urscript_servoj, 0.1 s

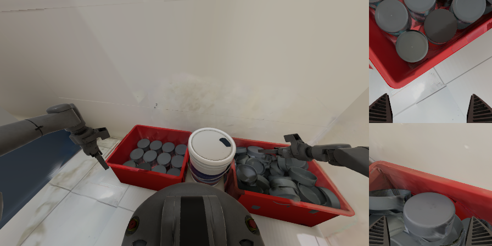R joints -57 -65 0 -76 49 -32 29, 541 -544 346, 65 16 -74, 18 -98 -5, 119. L joints 7 78 53 -92 -4 55 -74, 435 513 393, 0 0 -100, -72 -69 0, 118. Base. Camera 41 26 983, 79 0 -62, 0 -100 -1
servoj([-1.0015, -1.1306, 0.0082, -1.3205, 0.8471, -0.5530, 0.5018]) # right
rq_move(2) # right
servoj([0.1288, 1.3532, 0.9230, -1.6119, -0.0654, 0.9621, -1.2919]) # left
rq_move(4) # left
set_base([0.000, 0.000, 0.0000])

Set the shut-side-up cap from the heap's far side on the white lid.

servoj([-0.9985, -1.1293, 0.0051, -1.3179, 0.8438, -0.5489, 0.5047]) # right
rq_move(0) # right
rq_move(0) # left
